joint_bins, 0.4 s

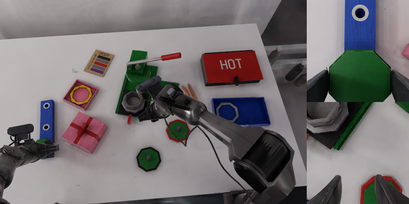R joints 46 106 -75 -6 52 20, 312 -40 98, 24 7 -97, 38 -92 2, 37. L joints 23 77 -25 -28 24 42, 227 366 55, 38 3 -92, 10 -99 1, 69. Camera -3 0 860, 42 -3 -91, -7 -100 0

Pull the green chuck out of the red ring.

124 95 179 119 98 142 89 128 128 130 125 126 131 137
